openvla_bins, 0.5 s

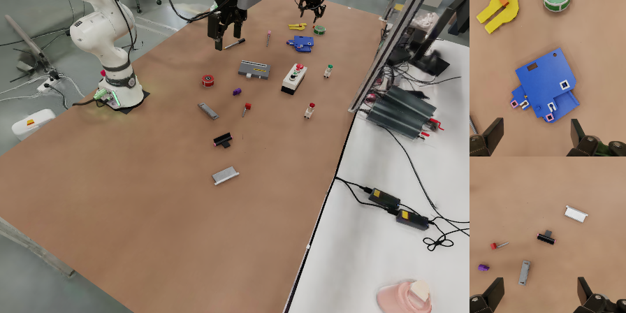R -20 -330 756, -4 63 78, -57 63 -53, 88. L 419 -786 1475, -4 46 89, 82 52 -23, 79. Camera 863, 6 -60 -80

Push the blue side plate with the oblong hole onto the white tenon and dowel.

128 128 128 128 128 128 255 117 157 150 136 110 82 230
